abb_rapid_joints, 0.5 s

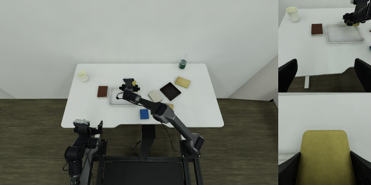R joints 55 149 -126 -48 55 80, 453 103 65, 73 -3 -68, -4 -100 1, 75. L joints -1 -1 -27 -3 66 1, 101 299 219, 82 -7 -57, -5 -100 4, 100. Camera -161 32 1033, 50 0 -87, 1 -100 1
T_ROB_R: MoveAbsJ [54.7,149.1,-126.3,-48.2,55.0,79.6], vmax, fine, tool0;
T_ROB_R: g_MoveTo 74.8;
T_ROB_L: MoveAbsJ [-1.0,-0.9,-27.3,-3.0,65.6,1.3], vmax, fine, tool0;
T_ROB_L: g_MoveTo 99.8;

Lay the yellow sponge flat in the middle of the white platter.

T_ROB_R: MoveAbsJ [61.6,150.0,-126.9,-50.8,57.9,84.9], vmax, fine, tool0;
T_ROB_R: g_MoveTo 34.1;
